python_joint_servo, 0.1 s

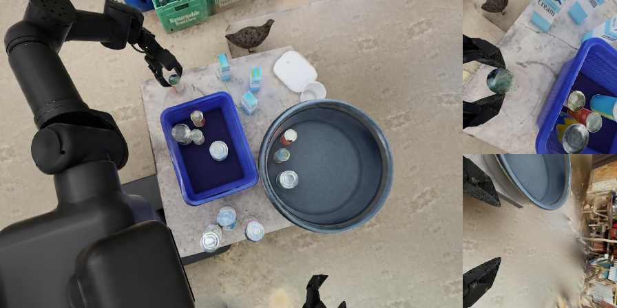R joints 7 -8 -19 -116 12 46 41, 482 -348 205, 78 19 -59, 25 -97 1, 95. L joints 66 74 15 -74 21 -19 -37, 151 568 83, 17 -30 -94, -87 -49 0, 49. Camera 239 81 1113, 4 11 -99, 95 -30 1
right.servo_j([0.125, -0.136, -0.331, -2.018, 0.204, 0.811, 0.714])
right.gripper.move(0.095)
left.servo_j([1.144, 1.294, 0.266, -1.289, 0.369, -0.336, -0.651])
left.gripper.move(0.049)

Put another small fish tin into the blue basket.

left.servo_j([1.361, 1.231, 0.588, -1.406, 0.279, -0.327, -0.755])
left.gripper.move(0.006)
